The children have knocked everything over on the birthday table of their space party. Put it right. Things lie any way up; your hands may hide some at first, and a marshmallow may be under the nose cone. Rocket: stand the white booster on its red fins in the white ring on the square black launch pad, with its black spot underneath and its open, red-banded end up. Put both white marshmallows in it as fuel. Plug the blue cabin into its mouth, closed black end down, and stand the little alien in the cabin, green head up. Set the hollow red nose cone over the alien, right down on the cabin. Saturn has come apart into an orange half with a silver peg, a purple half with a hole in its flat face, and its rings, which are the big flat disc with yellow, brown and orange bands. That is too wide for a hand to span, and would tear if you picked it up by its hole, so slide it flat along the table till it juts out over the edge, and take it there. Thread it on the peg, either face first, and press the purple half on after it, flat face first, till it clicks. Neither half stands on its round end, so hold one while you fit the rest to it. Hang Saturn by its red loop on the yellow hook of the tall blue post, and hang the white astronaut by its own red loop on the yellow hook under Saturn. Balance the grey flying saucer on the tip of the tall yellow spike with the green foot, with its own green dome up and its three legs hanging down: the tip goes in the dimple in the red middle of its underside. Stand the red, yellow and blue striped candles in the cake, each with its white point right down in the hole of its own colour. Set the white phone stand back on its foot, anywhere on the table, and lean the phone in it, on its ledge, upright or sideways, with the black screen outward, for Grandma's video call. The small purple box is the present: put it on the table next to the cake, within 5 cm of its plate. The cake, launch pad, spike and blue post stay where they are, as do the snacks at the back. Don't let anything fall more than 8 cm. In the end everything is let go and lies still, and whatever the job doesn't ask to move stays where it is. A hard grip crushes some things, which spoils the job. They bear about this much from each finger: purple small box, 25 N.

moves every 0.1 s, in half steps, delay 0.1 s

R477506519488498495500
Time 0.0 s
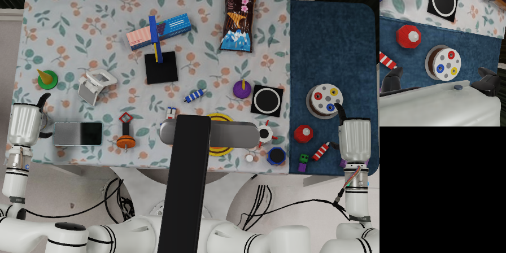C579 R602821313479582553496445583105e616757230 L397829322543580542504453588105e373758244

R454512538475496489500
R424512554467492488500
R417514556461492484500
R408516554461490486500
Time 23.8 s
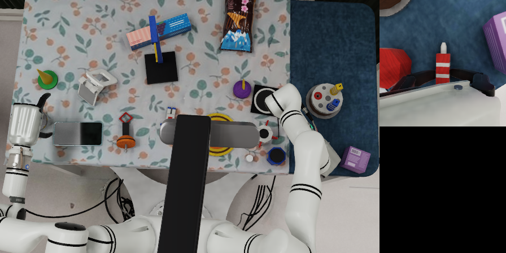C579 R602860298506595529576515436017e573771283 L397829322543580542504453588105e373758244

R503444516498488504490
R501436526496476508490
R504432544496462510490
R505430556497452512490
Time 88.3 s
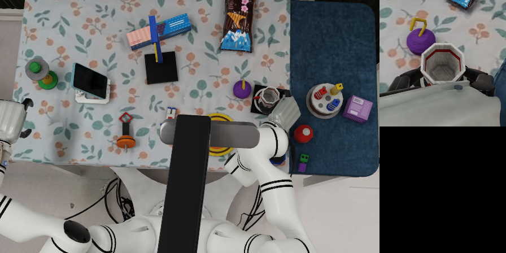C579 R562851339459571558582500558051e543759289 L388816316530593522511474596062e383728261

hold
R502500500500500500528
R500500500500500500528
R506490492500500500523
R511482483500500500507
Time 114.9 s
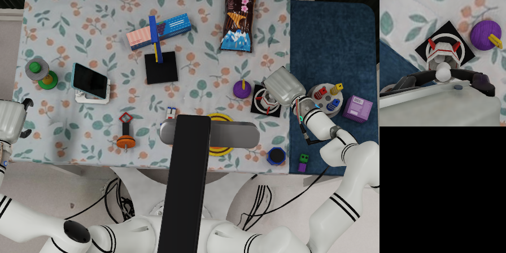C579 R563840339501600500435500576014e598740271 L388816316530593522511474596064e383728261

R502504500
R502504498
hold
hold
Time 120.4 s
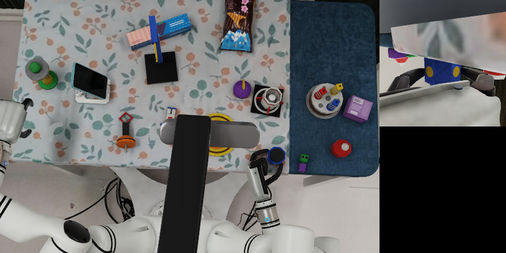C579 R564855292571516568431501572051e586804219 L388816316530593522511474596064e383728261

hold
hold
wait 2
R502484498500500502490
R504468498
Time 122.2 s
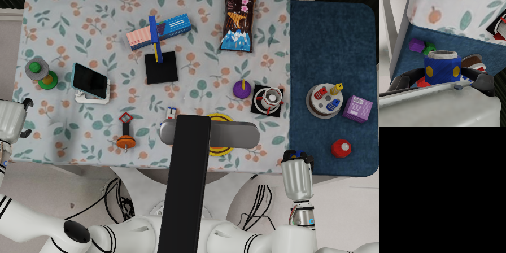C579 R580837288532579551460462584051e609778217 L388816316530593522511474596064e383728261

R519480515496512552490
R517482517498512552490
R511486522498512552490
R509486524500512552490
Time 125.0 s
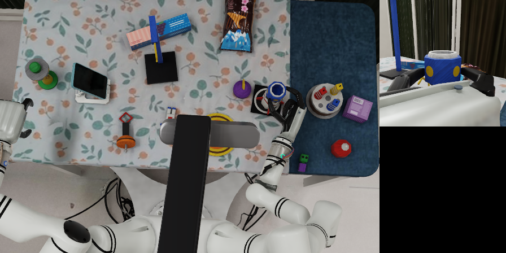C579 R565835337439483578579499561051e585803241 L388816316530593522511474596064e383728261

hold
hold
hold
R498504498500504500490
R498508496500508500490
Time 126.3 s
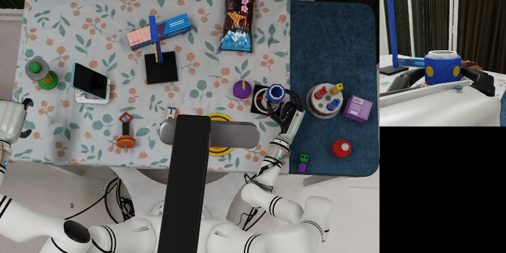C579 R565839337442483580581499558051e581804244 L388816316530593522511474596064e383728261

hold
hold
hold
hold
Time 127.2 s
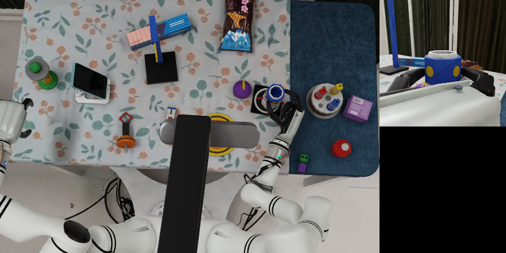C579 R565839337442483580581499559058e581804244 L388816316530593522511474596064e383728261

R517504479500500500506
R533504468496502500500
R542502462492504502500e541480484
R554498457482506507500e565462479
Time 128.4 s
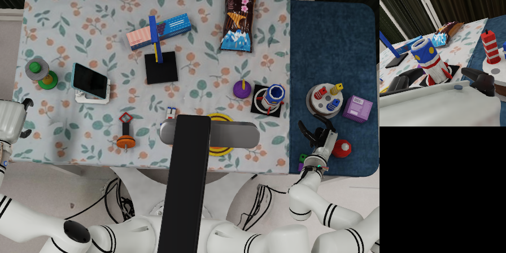C579 R589838318448522583580546538046e612769238 L388816316530593522511474596064e383728261

R531488477458500508500
R529490475458500504500
R529488475458500502500
R525490475456500498500
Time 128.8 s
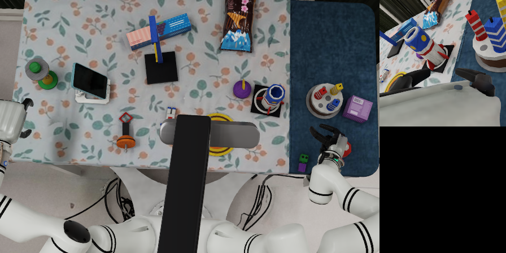C579 R594837312446544572578558522036e613745245 L388816316530593522511474596064e383728261

R523492473456500494500
R516496467453500486500
R512500463453500480500
R502504464455502472500
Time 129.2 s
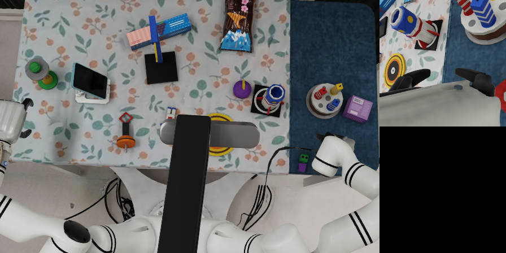C579 R598836306449569551582557505036e606732255 L388816316530593522511474596064e383728261

R492512460454502466500
R480516461456502460500
R476518459458506456500
R468524461464506458500
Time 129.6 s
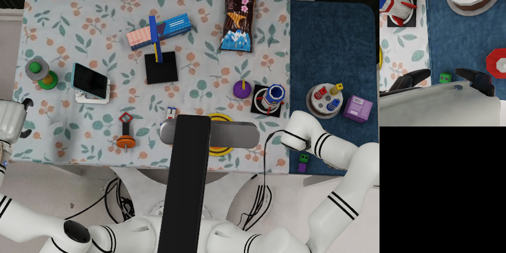C579 R596838299471591528593534488036e593739274 L388816316530593522511474596064e383728261

R464530466468508459500
R467536474476506467500
R471540481483506475500
R485534489489504486500
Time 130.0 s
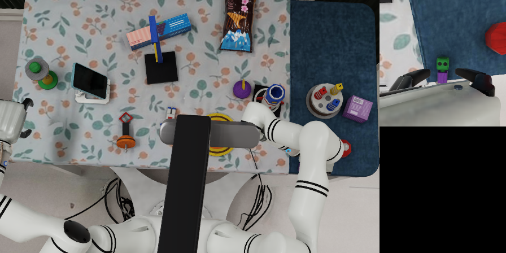C579 R590844294496599510598506479036e573754287 L388816316530593522511474596064e383728261

R492526494496502494500
R500512498
R500504500
hold
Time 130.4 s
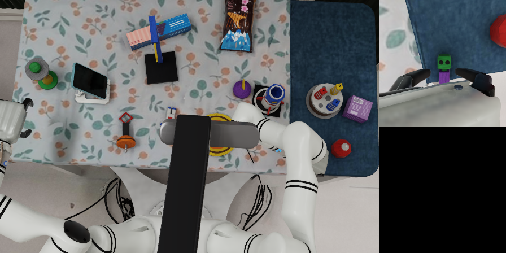C579 R588849293501600507597501478036e566761288 L388816316530593522511474596064e383728261

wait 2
R502512502
R502526502
R502534500
R502530500
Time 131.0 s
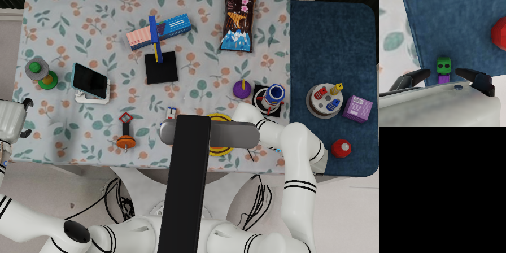C579 R589852293501600507598501478036e565764287 L388816316530593522511474596064e383728261

R502524500498500500500
R502518500
R502516500
R500516500
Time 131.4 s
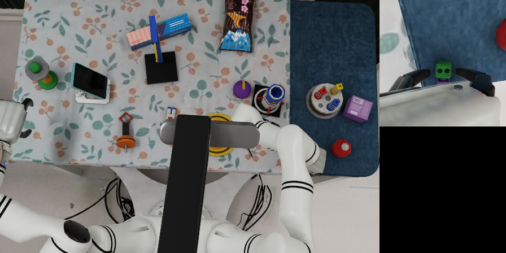C579 R589856294501600507598501478036e564767287 L388816316530593522511474596064e383728261

R500516498
R500514498
R502510498
R502510500
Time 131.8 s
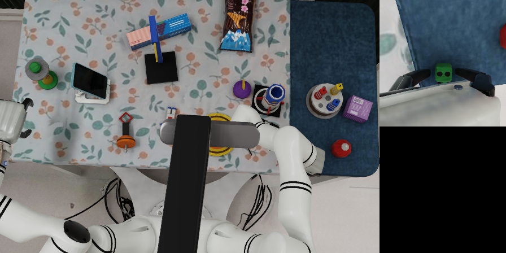C579 R589859294501600507598501478036e563770286 L388816316530593522511474596065e383728261

R502506500500502500464
R500502498500502500464
R500500498500500500481
R500500498498500500481
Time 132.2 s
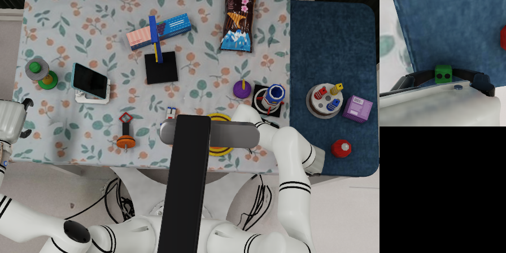C579 R589859294501600507597500478023e562770286 L388816316530593522511474596065e383728261

R500502498500500500481
hold
hold
hold
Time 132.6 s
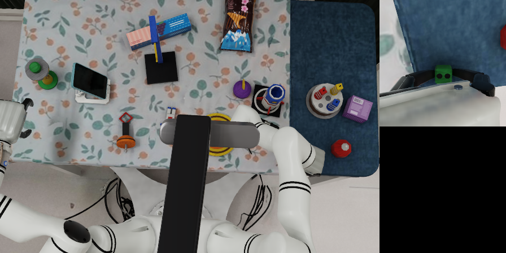C579 R589859294501600507598500478023e562770286 L388816316530593522511474596065e383728261

hold
R498482504
R498464508502498500490
R497440530512492497490
R492428546520488499490
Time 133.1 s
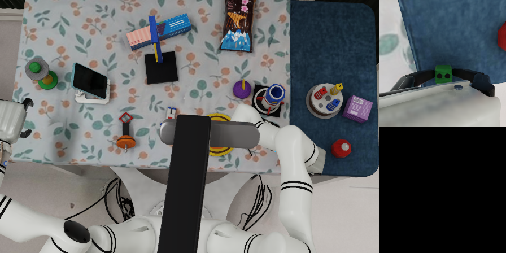C579 R588855295501600508598501479023e564767287 L388816316530593522511474596065e383728261

R485418571532480498490
R482414585540474498490
R476416591544468502490
R474420591548466504490
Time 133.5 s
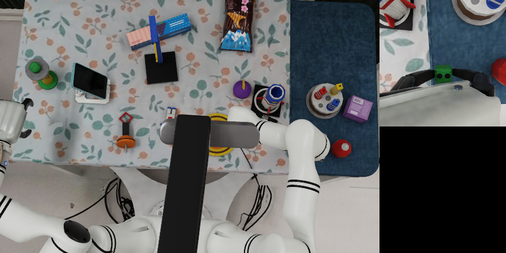C579 R585840308499595531600503493023e567754288 L388816316530593522511474596065e383728261

R472426585550466506490
R470432580550466508490e514452493
R471438569549464510490e518462491
R473444563547464512490
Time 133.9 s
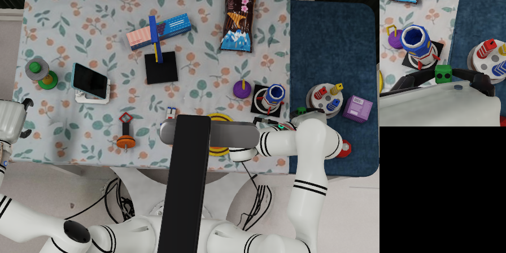C579 R580826325484577561598506518023e571745287 L388816316530593522511474596065e383728261

R472452551547464514490
R472458545547464516490
R472466535543462518490
R471470531543462520490
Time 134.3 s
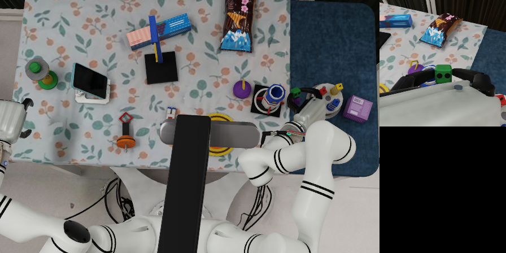C579 R574816335459550577590507544023e577745285 L388816316530593522511474596065e383728261

R471480521541462520490
R469486513539460522490
R468500505533462522490
R470512499531464521490
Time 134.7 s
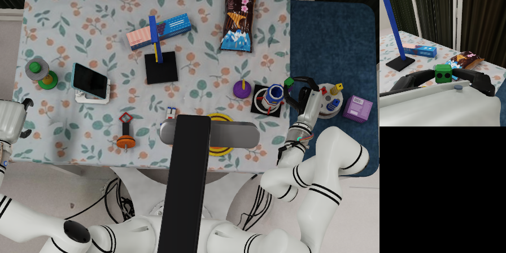C579 R568812340434518573574504567023e585752281 L388816316530593522511474596065e383728261

R476524493523472515490e525562475
R482530491514478509490e519556475
R490526494508488508490
R496522496504494502490
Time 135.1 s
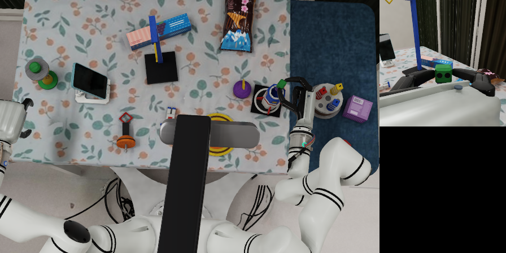C579 R564816339421501562562500579023e590762277 L388816316530593522511474596065e383728261

R498510498
hold
hold
hold
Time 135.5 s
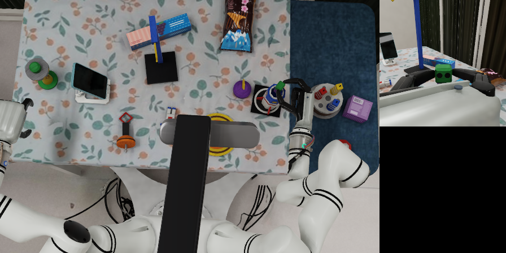C579 R564818339420500560560500580023e590766276 L388816316530593522511474596065e383728261

R498506500
R498512500500502502490
R498510498
R500510500
R502512500
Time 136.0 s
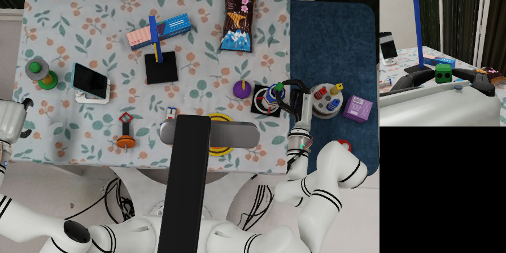C579 R564820339420500561561500580023e590767276 L388816316530593522511474596065e383728261

R500510500
R498512500
R500512500
R500512500
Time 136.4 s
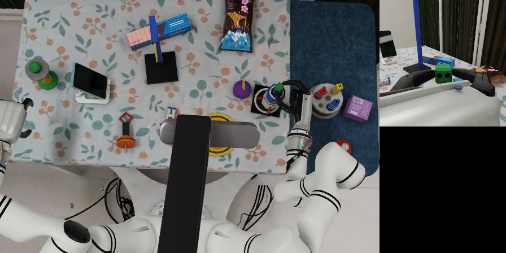C579 R564822339421499561561500579023e589769275 L388816316530593522511474596065e383728261

R500512500
R500514500
R498512498
R498512500
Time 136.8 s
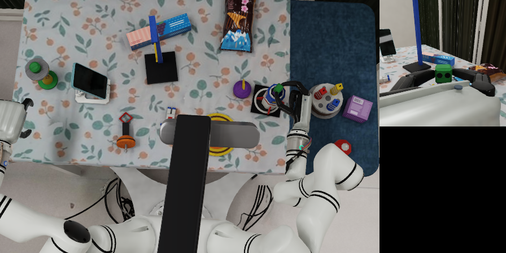C579 R564825339421499561561500579023e589771275 L388816316530593522511474596065e383728261

R500514500
R500512500
R498512498
R498514500
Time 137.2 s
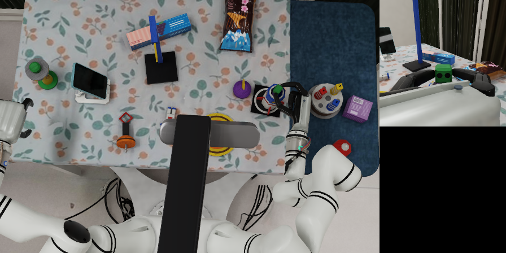C579 R564827339421499561561500579023e588773274 L388816316530593522511474596065e383728261

R500510500
R500506500
R500506500
R500504498
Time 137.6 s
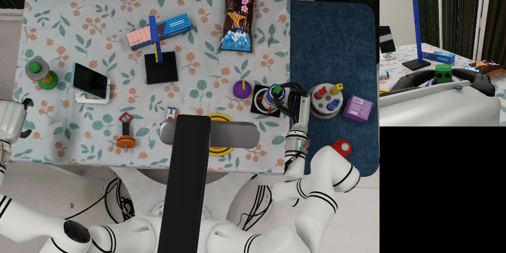C579 R564829339421499561561500579023e588775274 L388816316530593522511474596065e383728261

hold
hold
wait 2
R500500500500500500531
R498500500500500500531
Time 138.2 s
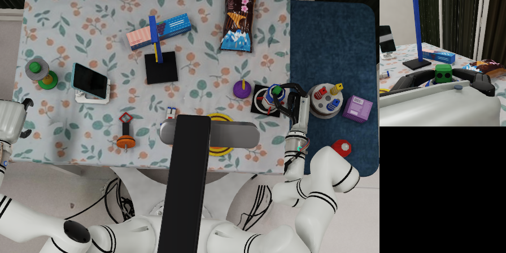C579 R564829339421499561561500579023e588775273 L388816316530593522511474596065e383728261

R508500494500500500524
R519500485500500500507
R537500474498498496500
R547498468498498492500
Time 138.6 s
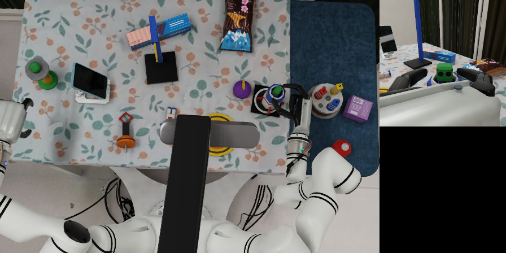C579 R566829336420499560560501580043e589774272 L388816316530593522511474596065e383728261

R562494459495492484500
R572492455493488476500
R588492450488482465500
R590494448486476457500
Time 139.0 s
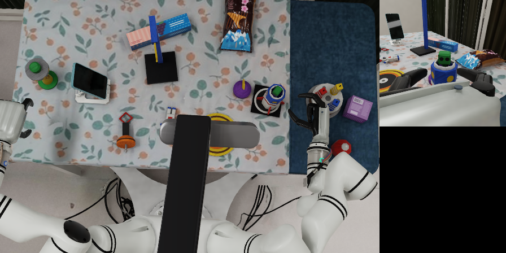C579 R580828327417515553553496585043e597767268 L388816316530593522511474596065e383728261

R596500447484474453522
R594506450482474451522e535444472
R594514448482474451513e531456471
R596518447484474451505
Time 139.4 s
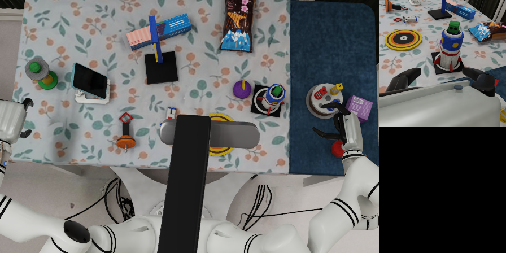C579 R597829317418545536537492593061e603758265 L388816316530593522511474596065e383728261

R596528447484474451500
R594534448482474451500
R584542450484474455500
R574548454486476459500
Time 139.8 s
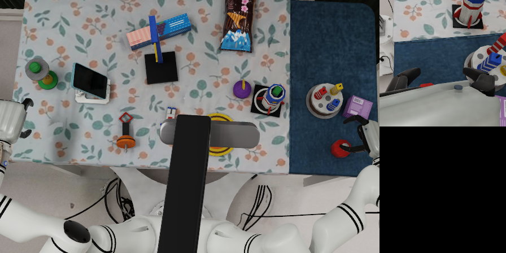C579 R615835307434573515516494598062e607756260 L388816316530593522511474596065e383728261

R548552466489482469500
R529550475491488476500
R507538488495494488500
R498526494498498496500
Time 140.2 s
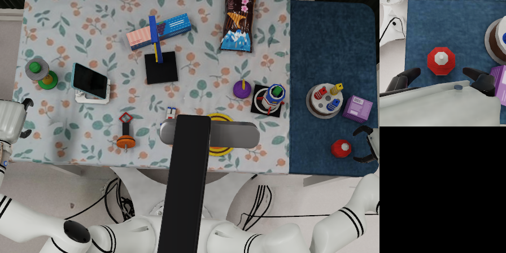C579 R624844300449586503504499600062e608760257 L388816316530593522511474596065e383728261

R496512500
R500504502
hold
hold
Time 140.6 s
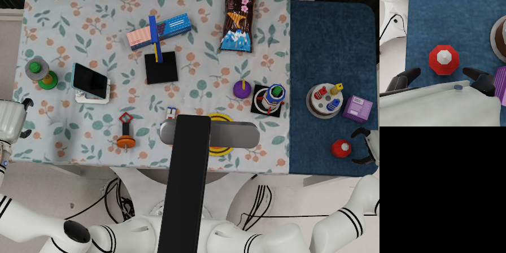C579 R624846300450587502504500600062e608762256 L388816316530593522511474596065e383728261

hold
R494512502
R488522503
R484528503500502500500
R486526503
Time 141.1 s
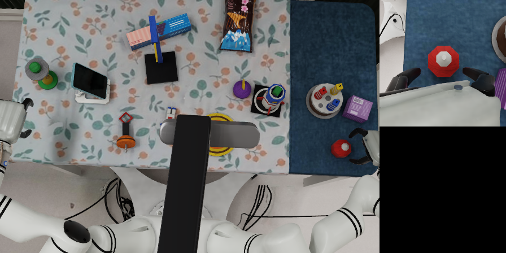C579 R623849300451587502504500600062e607763257 L388816316530593522511474596065e383728261

R486522503
R490516502
R494514502
R494512502
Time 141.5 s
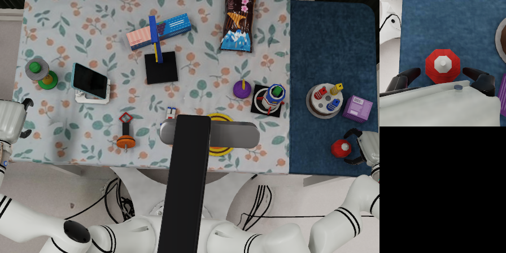C579 R620854300450587502505500600062e606766257 L388816316530593522511474596065e383728261

R492512500
R494512500
R494510500
R496508502
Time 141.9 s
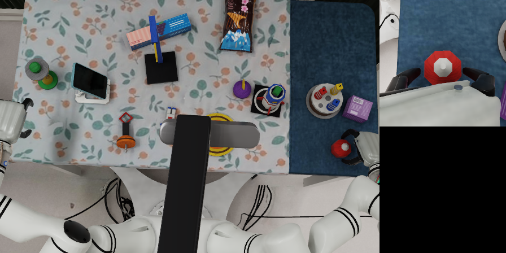C579 R619856300450587502505500600062e606768257 L388816316530593522511474596065e383728261

R498504502500502500460
R498502500500502500460
R500500500500500500460
R500500502500498500460
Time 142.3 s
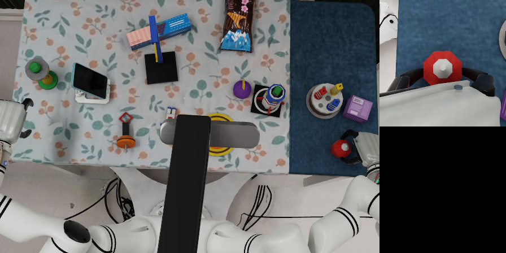C579 R619856300450587503505500600051e606768257 L388816316530593522511474596065e383728261

R500500502500500500460
hold
hold
hold
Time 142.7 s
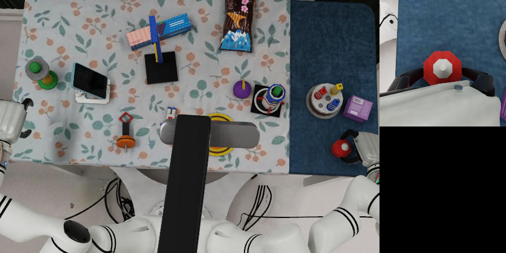C579 R619856301450587503506500600051e606768257 L388816316530593522511474596065e383728261

hold
R498482502
R494466504
R483442515
R469430523500496500490
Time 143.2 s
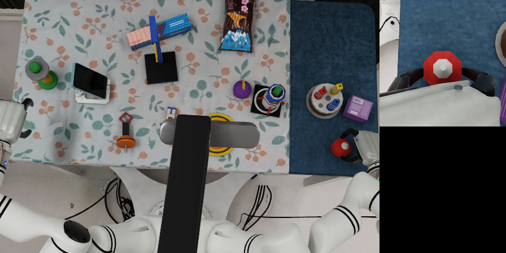C579 R617852301450587502505500600051e605763260 L388816316530593522511474596065e383728261

R446418543502494500490
R434416553502494500490
R419416562500492502490
R415422562500492500490
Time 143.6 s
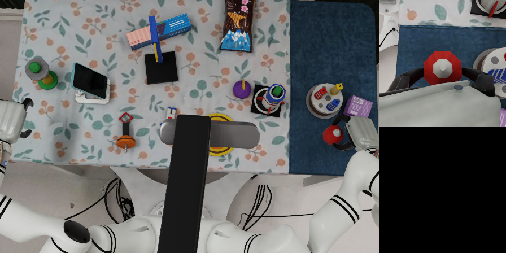C579 R606837310450587500501500600051e599747270 L388816316530593522511474596065e383728261

R409428566500492500490
R409434566500492500490e441412521
R407440570502492500490e439420513
R403444573502490502490
